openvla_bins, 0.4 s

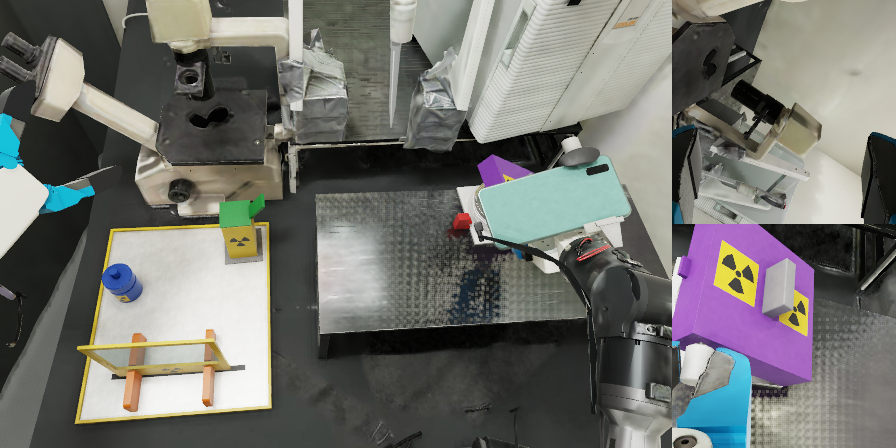R 288 4 730, 4 -23 97, 98 -20 -9, 18. L -341 -125 605, 22 -74 64, -43 -66 -61, 125. Camera 856, 6 -51 -86

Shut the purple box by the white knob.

115 139 144 127 122 132 20 128 128 128 128 128 128 217
